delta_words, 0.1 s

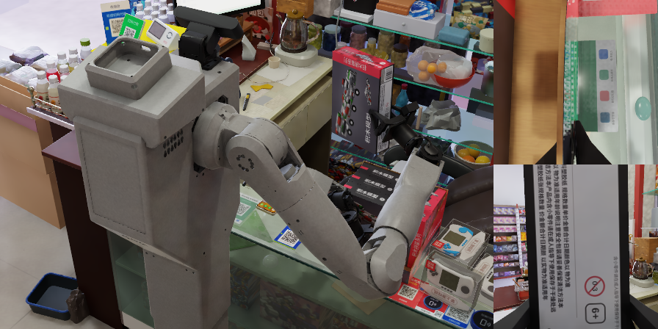R 391 1020 1721, -55 -30 78, 81 2 58, 59. L 365 1432 1527, 43 88 -23, -54 5 -84, 3. Base. Head 0 55. Camera 1466, 0 58 82, 100 0 0

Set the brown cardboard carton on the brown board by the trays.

R right 0 close 40 L left 15 up 6 near 5 tipleft 2 close 3 B500500500
